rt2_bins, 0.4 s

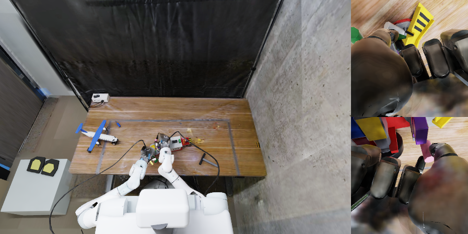R 535 88 80, 23 45 -86, -89 45 -1, 15, tips -25 -149 236, -24 -172 237, -7 -144 142, 13 -146 138, 32 -150 128. L 414 109 61, 9 -3 -100, 99 8 9, 0, tips -23 168 221, -31 179 230, -12 152 144, 5 158 133, 24 162 123. Camera -106 -29 1373, 55 -2 -83, -2 -100 2

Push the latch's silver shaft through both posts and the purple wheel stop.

0 128 128 127 128 128 128 148 124 136 131 126 119 131 128 128 128 128 128 128 128 128 128 128 128 128 128 127 128 255 128 128 128 128 128 128 128 128 128 128 128 128 128 128 128
